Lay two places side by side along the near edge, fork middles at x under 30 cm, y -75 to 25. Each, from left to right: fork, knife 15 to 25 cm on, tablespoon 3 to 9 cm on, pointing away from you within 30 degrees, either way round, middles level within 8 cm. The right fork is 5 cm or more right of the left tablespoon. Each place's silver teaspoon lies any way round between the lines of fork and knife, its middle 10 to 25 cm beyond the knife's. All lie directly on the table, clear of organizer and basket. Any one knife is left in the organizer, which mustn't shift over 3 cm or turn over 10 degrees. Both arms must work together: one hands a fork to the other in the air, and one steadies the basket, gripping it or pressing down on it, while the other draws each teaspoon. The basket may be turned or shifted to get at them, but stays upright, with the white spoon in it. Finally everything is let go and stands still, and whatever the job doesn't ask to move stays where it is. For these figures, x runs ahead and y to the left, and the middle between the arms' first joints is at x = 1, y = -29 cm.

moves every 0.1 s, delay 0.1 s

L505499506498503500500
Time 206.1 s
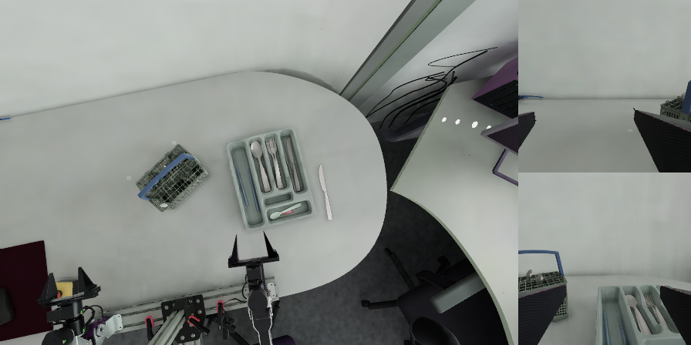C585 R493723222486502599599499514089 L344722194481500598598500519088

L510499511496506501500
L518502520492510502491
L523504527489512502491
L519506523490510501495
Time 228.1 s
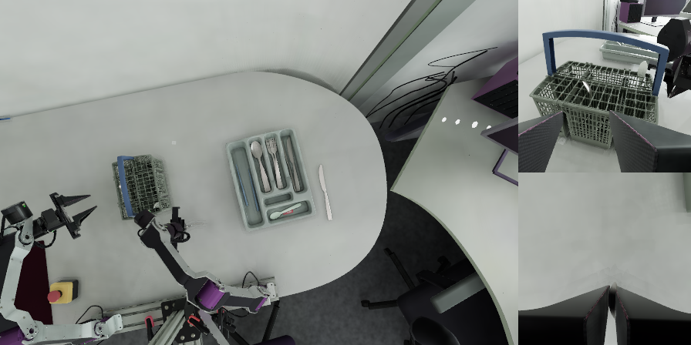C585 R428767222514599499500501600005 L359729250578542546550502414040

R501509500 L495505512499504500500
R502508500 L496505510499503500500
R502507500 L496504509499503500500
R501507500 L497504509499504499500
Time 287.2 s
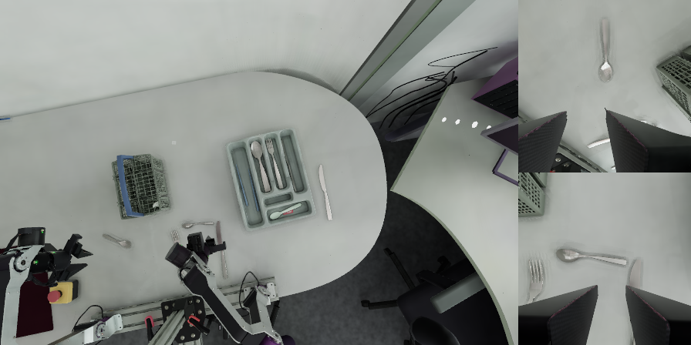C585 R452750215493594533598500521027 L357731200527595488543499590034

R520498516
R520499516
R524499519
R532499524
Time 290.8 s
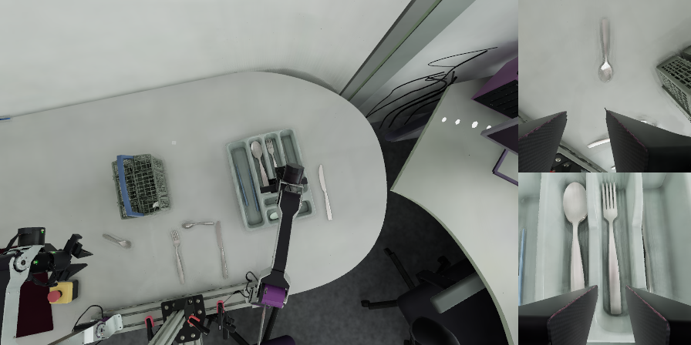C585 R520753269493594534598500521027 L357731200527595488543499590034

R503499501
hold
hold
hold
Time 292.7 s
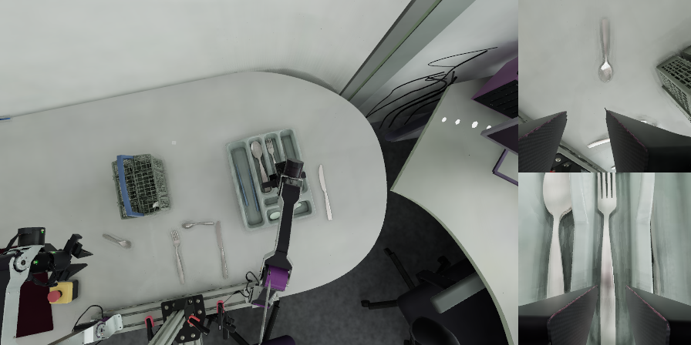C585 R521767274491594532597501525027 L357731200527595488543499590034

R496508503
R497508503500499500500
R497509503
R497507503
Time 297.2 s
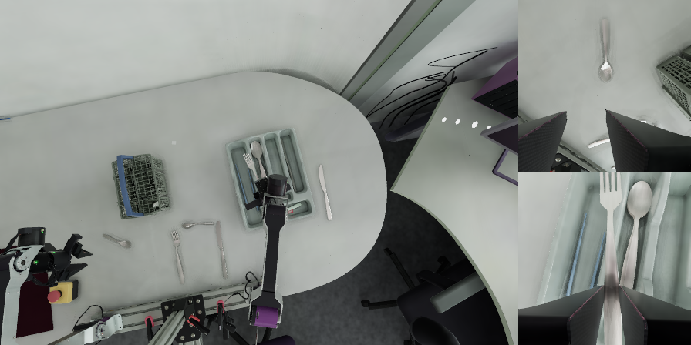C585 R503747257482593532589502545015 L357731200527595488543499590034

R484496480502495501490
R480497475502494501490
R475497470501492501490
R484497479501495501490
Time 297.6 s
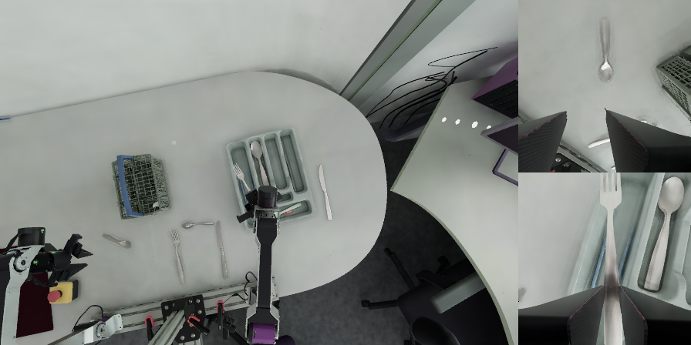C585 R495746248479593531585502552015 L357731200527595488543499590034

R484497480502495501490
R480497475502494501490
R475497470501493501490
R484497480501495501490
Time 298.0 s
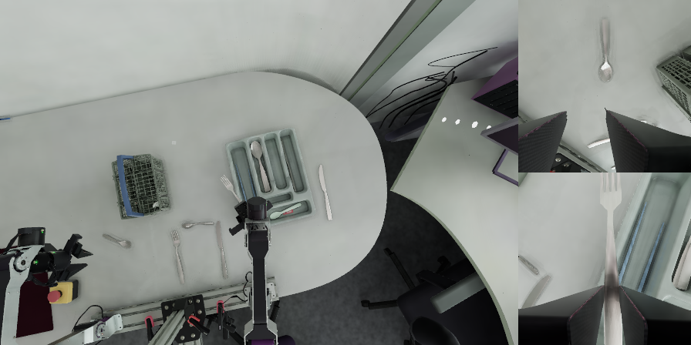C585 R487746239475592530580502560015 L357731200527595488543499590034

R484497480501495501490
R480498475501495501490
R475497470501493501490
R484498479501495500490
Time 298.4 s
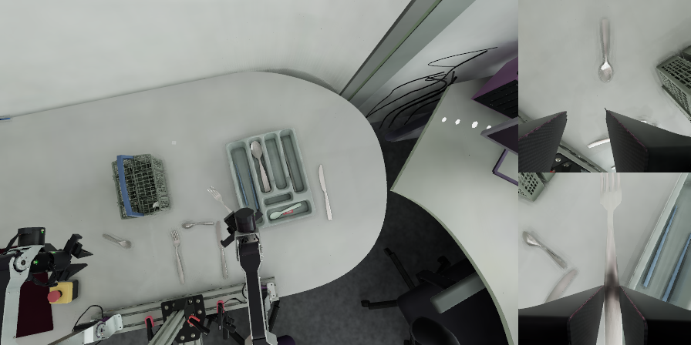C585 R478745231471591529574502567015 L357731200527595488543499590034

R484498481501496500490
R479499478501495501490
R473498474502493501490
R482498483501496500490
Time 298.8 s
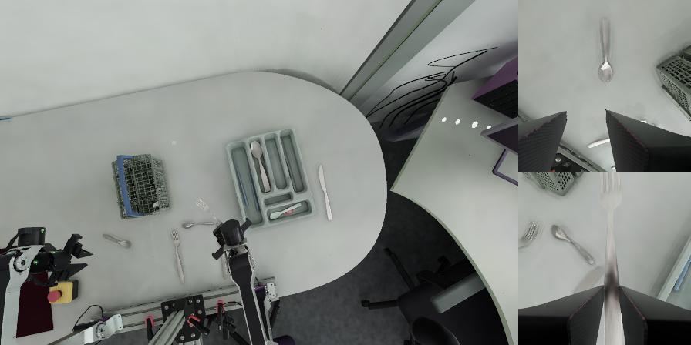C585 R470744222468591527569503573015 L357731200527595488543499590034

R480498485501496501490
R475499483501496501490
R469499479502493501490
R479499487502495500490
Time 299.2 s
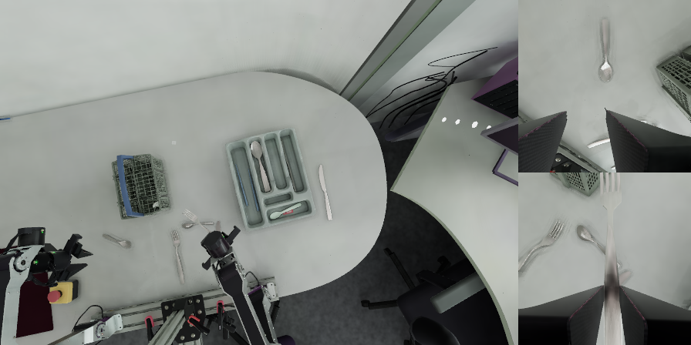C585 R460744215465590525563503577015 L357731200527595488543499590034

R478499489501496500490
R472499489501497501490
R465499486501495501490
R477499491501497500490
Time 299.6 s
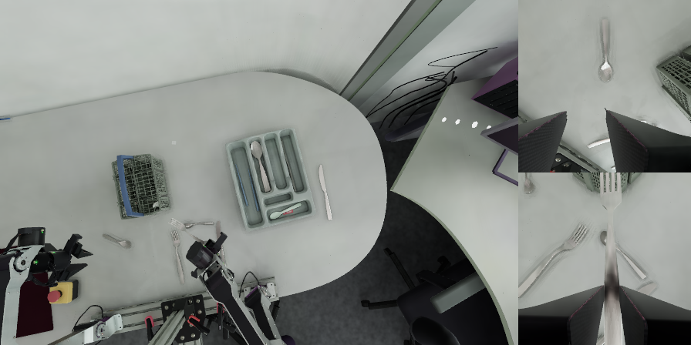C585 R450744209463590524558502581015 L357731200527595488543499590034

R476500494501497500490
R469500495501498501490
R462500492500496501490
R475501495
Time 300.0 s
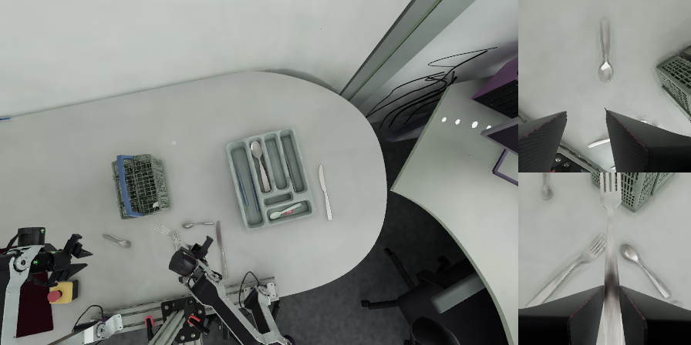C585 R438744206462590523554502584015 L357731200527595488543499590034

R475501497501498500490 L502500501
R469500497 L505500502
R462500496501498501490 L507500503
R474500498 L506500503
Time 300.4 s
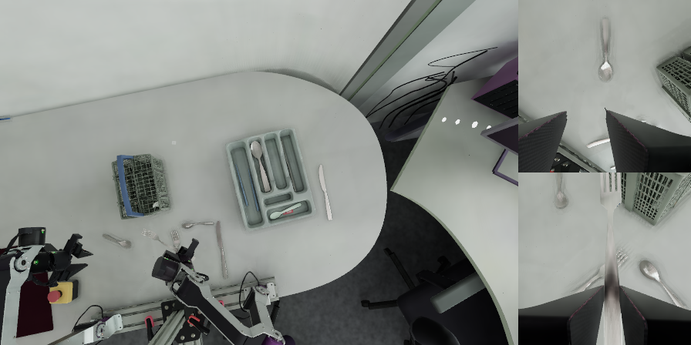C585 R427744203461589522551502586015 L358731200527595488543500590034

R474501498500498500490 L508500504
R468500497 L512501505
R462501496501498500490 L515501506
R474501498 L511501505
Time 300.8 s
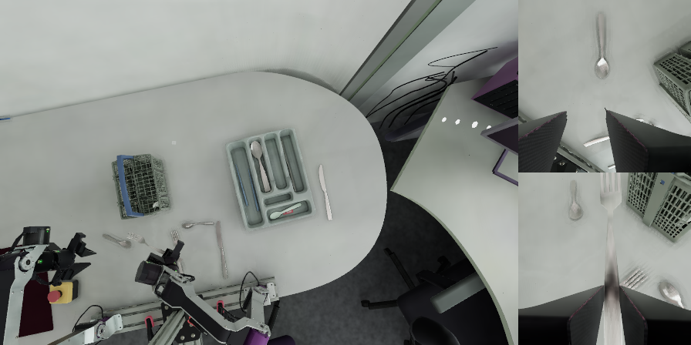C585 R415744201460589521548501588015 L361731201527596488542499591034

R474500499500499501490 L510501505
R468500498500499501490 L512501505
R463500496501498500490 L514501506
R474501498 L511501505
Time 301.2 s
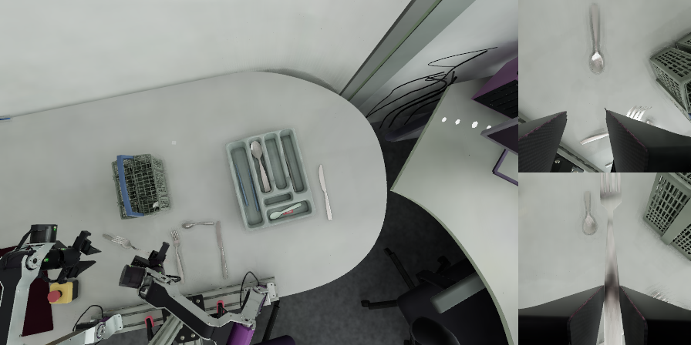C585 R403744200458589520545501589015 L365731203527596488542499591034

R478501499500499500490 L510501504
R481500500 L509501504
R481500499500500501490 L508501503
R485500500 L507501503
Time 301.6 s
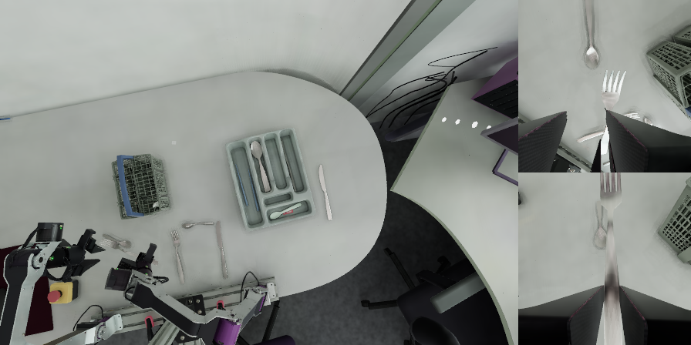C585 R394745198458589519543501590015 L368731204527596488543499590034

R488500501501500500490 L506500503
R491500502 L505501503
R492500501 L505501502
R493500501 L505501502
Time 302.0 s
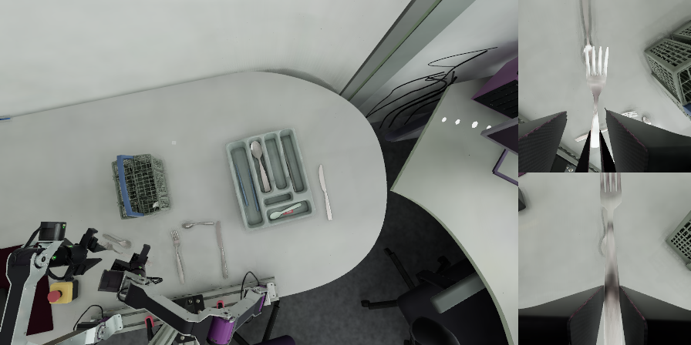C585 R390745198457588519541501591015 L370731205527596488543499590034

R493499501500500500490 L505501502
R493499501 L504501502
R495499502 L504501502
R498500502 L503501502
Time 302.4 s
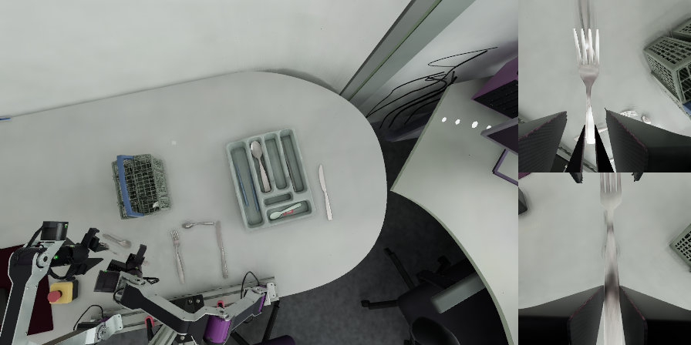C585 R387745197457588519541501591015 L371731205527596488543499590034

R500500502 L502501501
R500499502 L502501501
R500499502 L502501501
R501499502
R501500502
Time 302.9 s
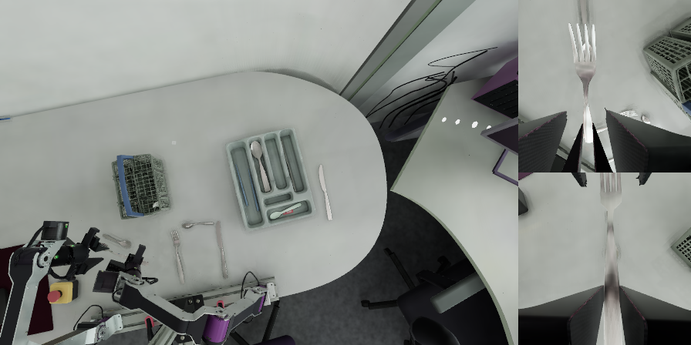C585 R386745197457588518541501591015 L371731205527596488543499590034

R501500502
R501500502
R501500502
R501500502
R501500502
R501500502
R501500502
hold
L501504499
L502508498
L503513496
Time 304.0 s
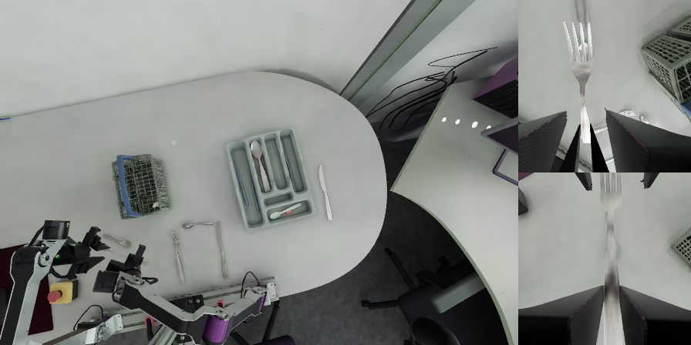C585 R386745197457588518541501591015 L371732206527596489543499590034

L503515495
L502513495
L501507496
L501505497500500500492
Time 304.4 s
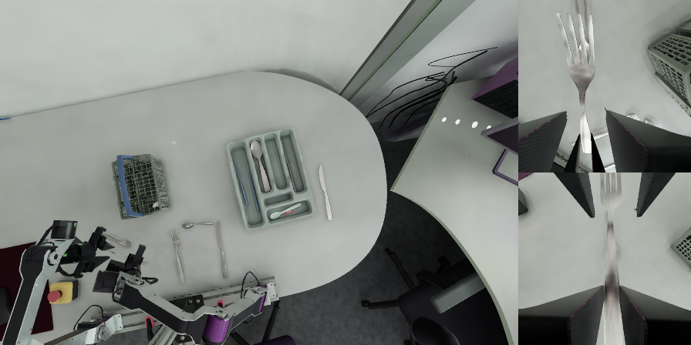C585 R386745197457588519541501591015 L372737205527595488543499590034

L502506497500500500492
L502507497
L502507497
L501506497
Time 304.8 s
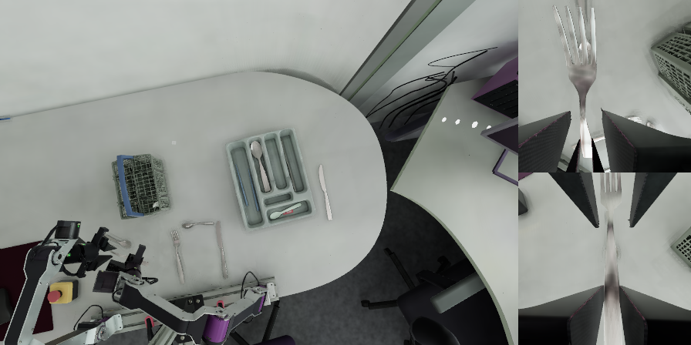C585 R386745197457588519541501591015 L373740204527595488543499590026

L501506497
L501503497500500500474
L501500498500500500474
L500499499500500500488
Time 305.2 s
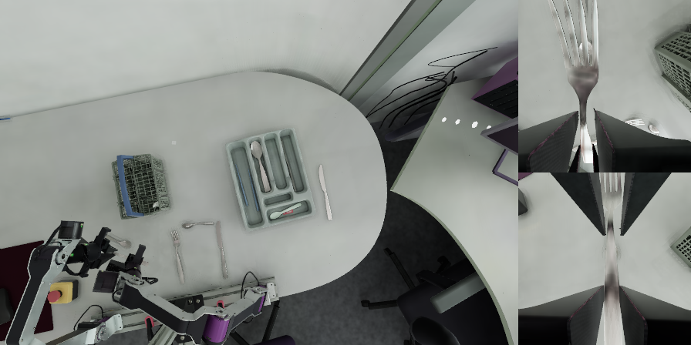C585 R386745197457588519541500591015 L374742204527595487543500590008

hold
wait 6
R500500500500500500518
R500500500500500500518
R500500500500500500514
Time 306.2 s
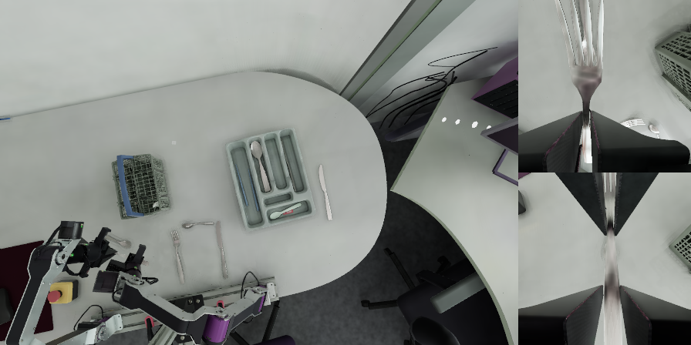C585 R387745198458588519541500591023 L374742204527595487543500590004

hold
hold
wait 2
R508493496
R517487492
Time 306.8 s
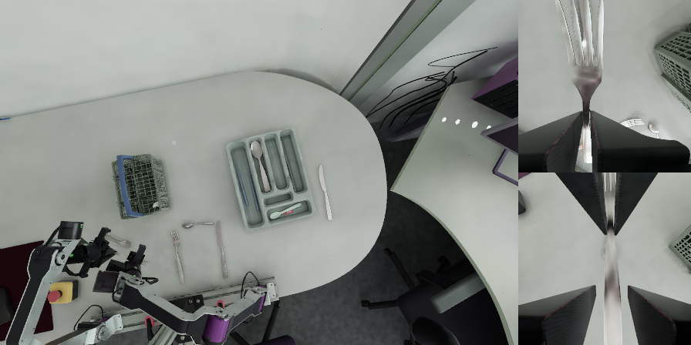C585 R387745197458588519541500591031 L374742204527595488543499590004

R528483494500502500500
R534484497499503500500
R536487499499504499500
R536493506499506498500 L497502497500503500497
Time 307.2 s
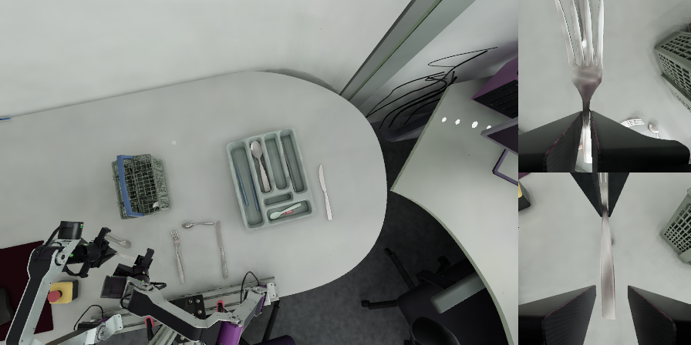C585 R397740195458589519543501590031 L374742204527595488543499590004

R536498513498507498500 L495503495500505500497
R537502517498509498500 L493503494499506500497
R524502511499506498500 L494502497499503500497
R524501510498505498500 L491504494499505500497
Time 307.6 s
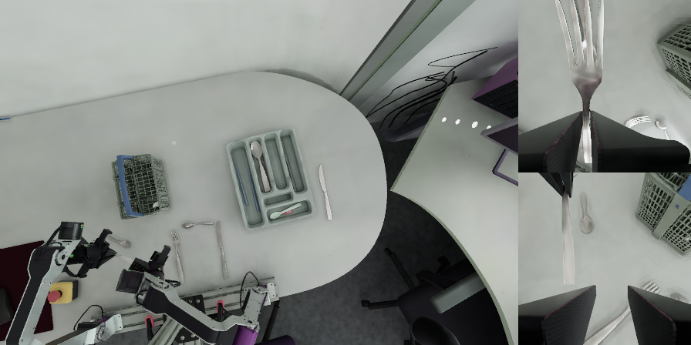C585 R409739199462590521551501586031 L373742203527595486549499587004

R530501513498507498500 L487506490498510499497
R538502517498509497500 L485507488497511500497
R524501510499505498500 L489505492498506500497
R523501510499505498500 L490506492498507500497
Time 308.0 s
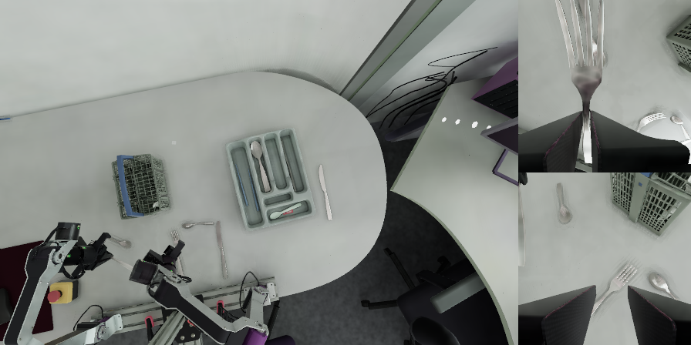C585 R420739204467592522559502581031 L369744200526595482560499580004

R529501512498506498500 L487507490498510500497
R537502516498508498500 L485508488497511500497
R524501511499506499500 L490506491497506500497
R524501510499506498500 L490506491497506500497
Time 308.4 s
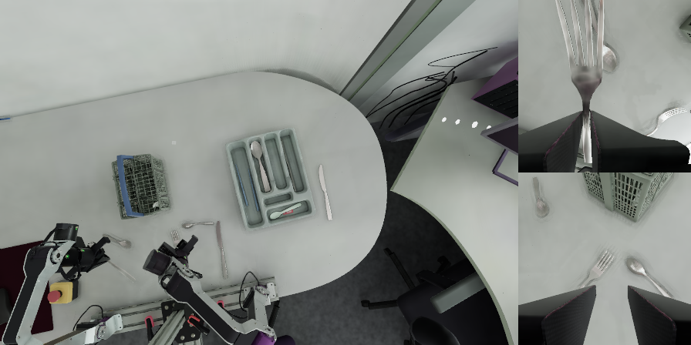C585 R431740209471593522565502576031 L365746197524594477570499571004

R530502513498506497500 L487507490498511499497
R537502516498508497500 L484508488497512500497
R523501510499506499500 L489506491497506500497
R522501511499505499500 L490506491497506500497
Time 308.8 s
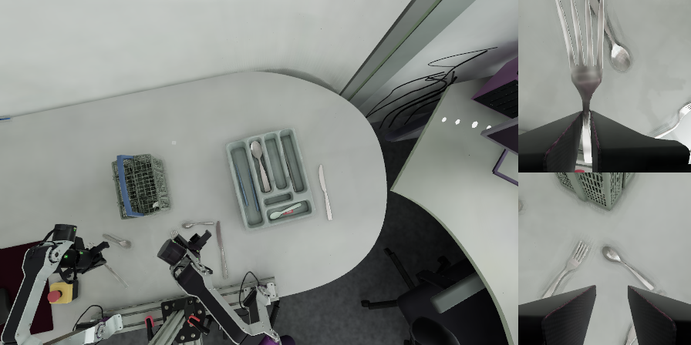C585 R441741214476594522571501570031 L361748194522594473580499560004

R528502515498506498500 L487507489497510500497
R535503520498509498500 L485508487497512500497
R522502512499505499500 L490505491498506500497
R521502513499505499500 L490505491498506500497
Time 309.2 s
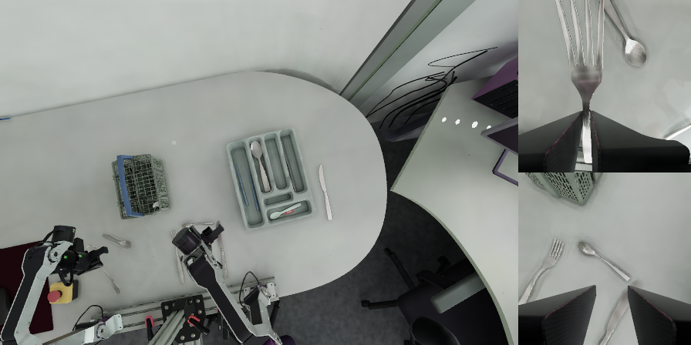C585 R451742220480595522577501564031 L357750190518593468587500549004

R525503517499506499500 L487506490498511499497
R532504523499508498500 L485508488497512499497
R520503514499505499500 L490505492498506500497
R519504516499505499500 L490507492498506500497
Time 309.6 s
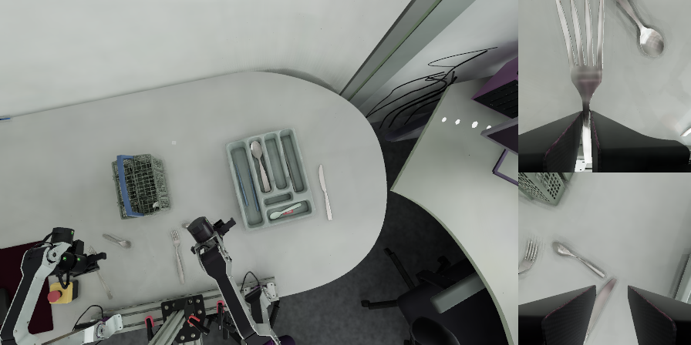C585 R461743226483596523581501559031 L353752187515592464593499536004

R522503522500505500500 L487510490498510500497
R529505528500507500500 L484513487497512500497
R518503518500504500500 L490509491498507500497
R516503519500504500500 L491517492498503500497
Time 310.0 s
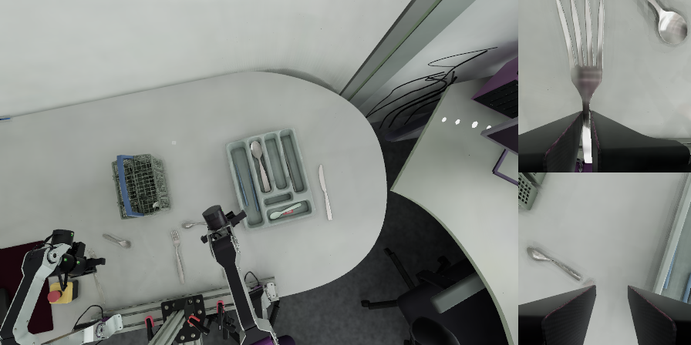C585 R469744233485596523585501553031 L348756183510591460597499523004

R519503525501504500500 L489527492499504500497
R525505531501506500500 L487534488497505500497
R516504520500504500500 L492523490497503500497
R515504520500504500495 L496516493
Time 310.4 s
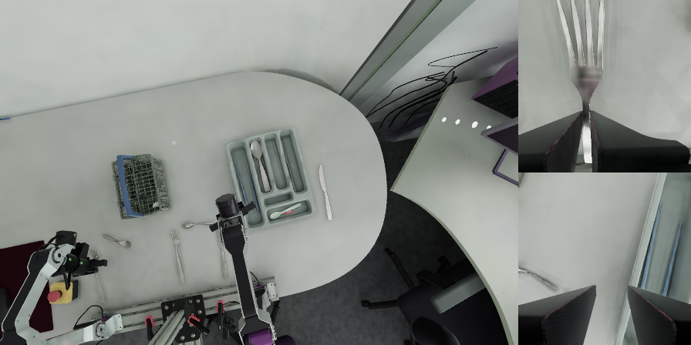C585 R476745242486596525587500549031 L345765181508591460599499517004

R518504526501504501495 L497516496
R523505532502505501500 L497518497
R515504521501503500500 L498512496
R515504521500503500500 L498505497
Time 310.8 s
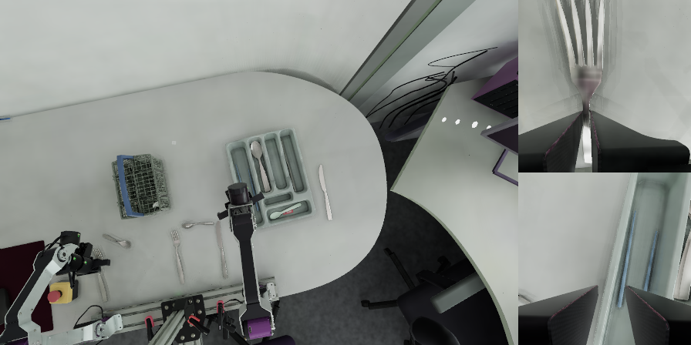C585 R483747251486595527590500544027 L344770180508591459599499517004

R519505526501504500500 L498502498
R524506531501506500500 L498501499
R515505520500503500500 L498501499
R515504521501503501495 L498501499499500500523
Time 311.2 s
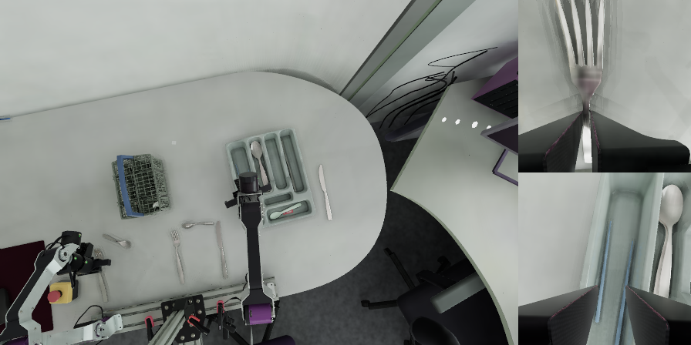C585 R489748260488595528592500540027 L344771180508591459599499517004

R519504527501504501495 L498501499499500500523
R525505532501505500500 L498501499499500500516
R515505521500503500500 L498501499
R514507520501503501500
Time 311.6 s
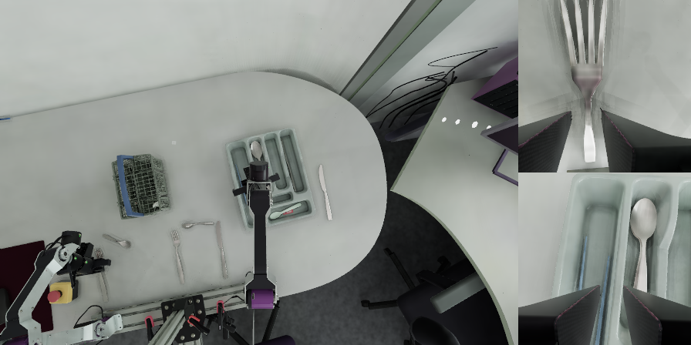C585 R496749270488594531594500535023 L344771180509591459599498517025

R518510524501504501500
R522512527501505500500
R514509517 L498491501
R505504507 L498482503
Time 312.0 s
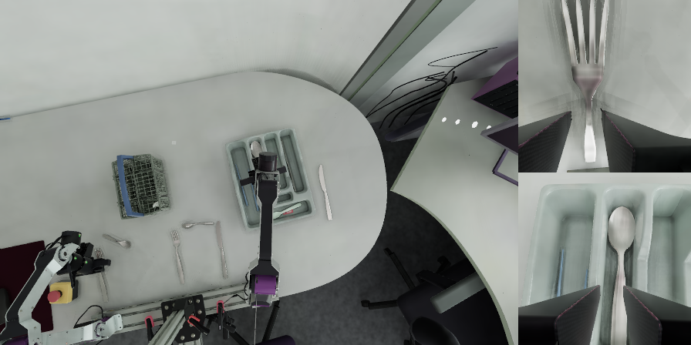C585 R502753278489594532595501531023 L344771180509590458599498517025

L497471506502500501500
L494464508504500502500
L494468508504499502500
L487470508509498502500
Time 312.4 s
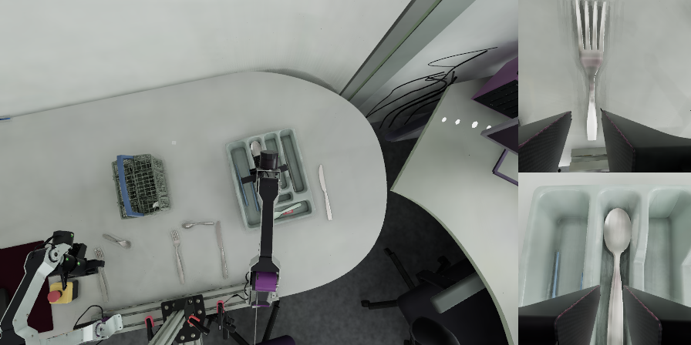C585 R503753279489594532595501530023 L343761181508590458599499517025

L480471506512497503500
L482477504511497503500
L483482502511497503500
L483485501511497503500
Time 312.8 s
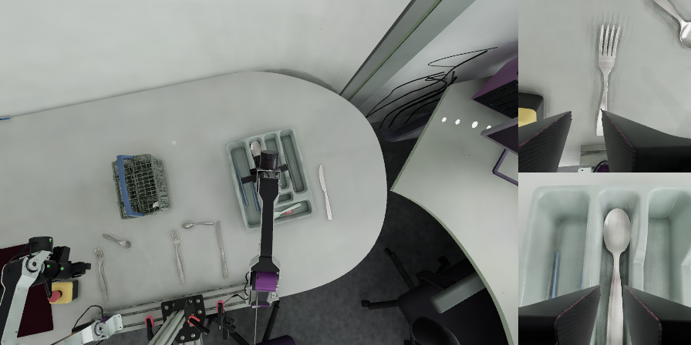C585 R503753279489594532595501530023 L337752183507595470598499519025

L483486501510497503500
L489491501507498502500
L491493501506498502500
L491493501506498502500
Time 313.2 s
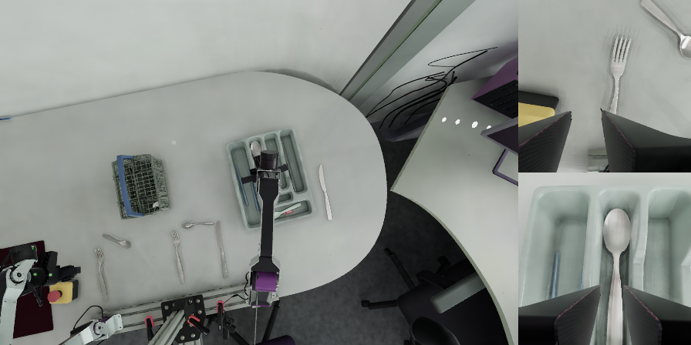C585 R503753279489594532595500530023 L332748183505598480598499522025

L491493501506498502500
L492494500505499501500
L493495500505499501500
L494495501505498501500
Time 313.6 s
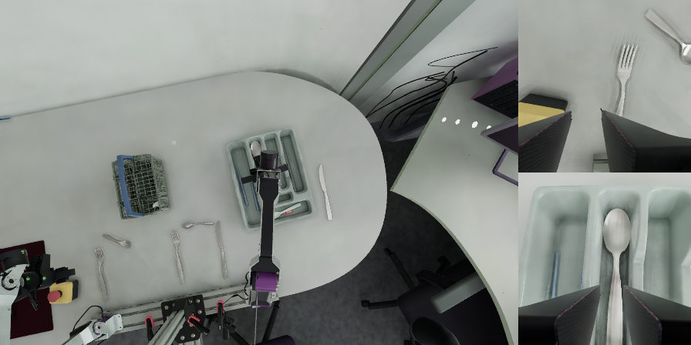C585 R503753279489594532595500530023 L328746184504599486597500523025

L494494501505498501500
L496496500503499501500
L498497501
hold
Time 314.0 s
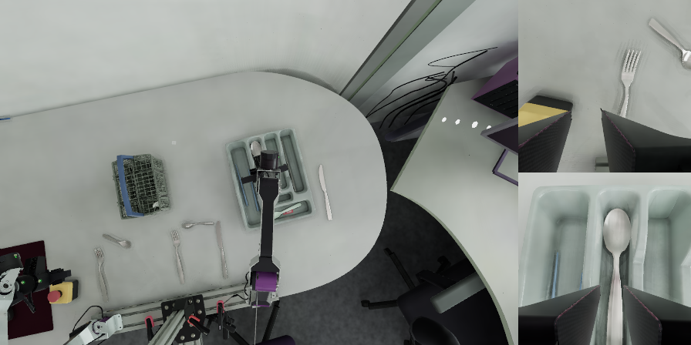C585 R503753279489594532595500530023 L326745184503599490597500525025

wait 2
R499506503
R499513507
R499520510
R498523510
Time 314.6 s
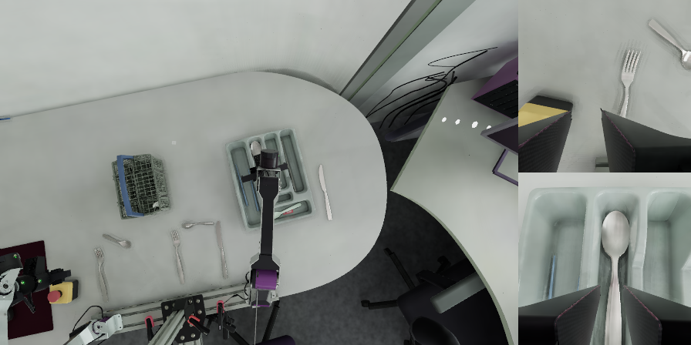C585 R503755281489594533595500530023 L326744184502600490597500525025

R498521509
R498515506
R498512505
R498510504
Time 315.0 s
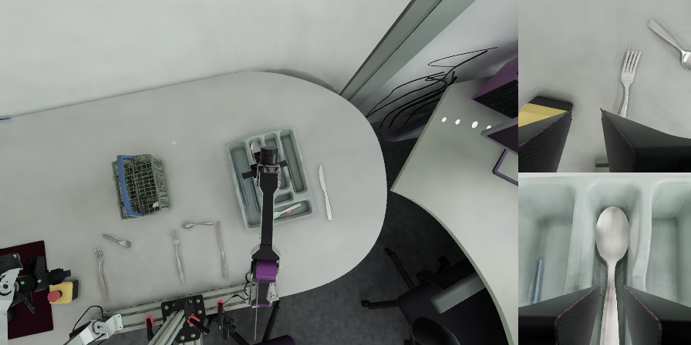C585 R503762284489594533595500530023 L326744184502600491597500525025

R498510503
R498508502
R498508502
R498508502
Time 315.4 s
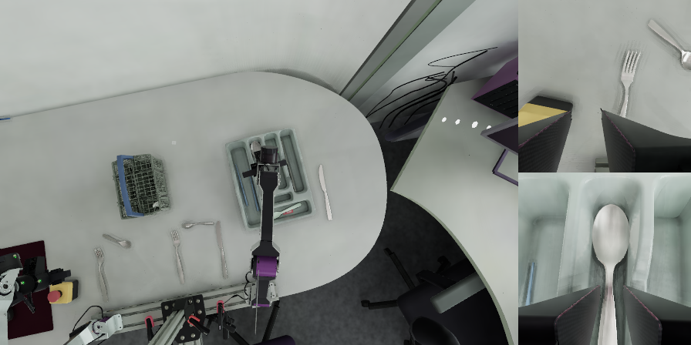C585 R503765285489594533595500530023 L326744184502600491597500525025

R497509502
R497507502
R498504501
R498502500
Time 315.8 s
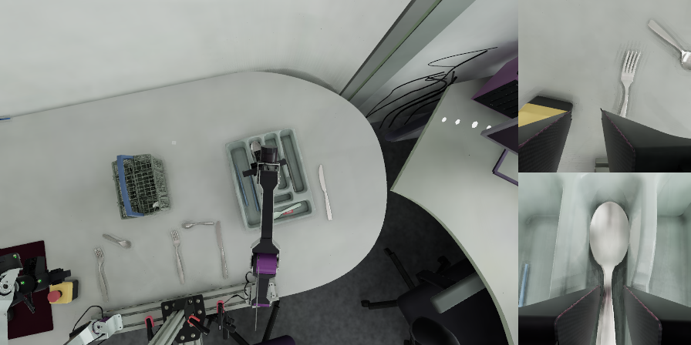C585 R503767286489594533595501530023 L326744184502600491597500525025

R498501500
R498501500
R498501499
R498501499
R498501500
R498501500
R498501499
R498501499
R498501500
R498501500
R498501499
R498501499
R498501500
R498501500
R498501499
R498501499
R498501499
R498501499
R498501500
R498500500
R498501500
R498501499
R498501499
R498501499
R498501500
R498501500500500500477
R498501500500499500477
